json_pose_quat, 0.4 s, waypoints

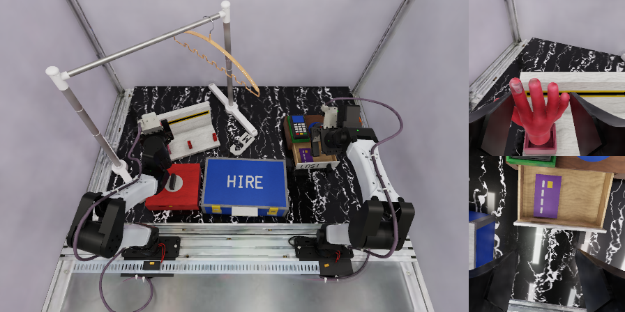R 311 -306 158, 52 9 -85, 15 -99 -1, 67. L 385 309 202, 93 36 2, 36 -93 -1, 63. Camera -171 12 947, 50 0 -86, 0 -100 0
{"right": {"position": [0.311, -0.306, 0.158], "rotation": [0.026, -0.960, -0.071, -0.271], "gripper": 0.067}, "left": {"position": [0.385, 0.309, 0.202], "rotation": [0.131, -0.688, -0.125, -0.702], "gripper": 0.063}}

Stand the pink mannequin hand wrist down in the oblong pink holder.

{"right": {"position": [0.311, -0.305, 0.158], "rotation": [0.026, -0.959, -0.072, -0.271], "gripper": 0.068}, "left": {"position": [0.386, 0.307, 0.206], "rotation": [0.127, -0.677, -0.117, -0.715], "gripper": 0.047}}
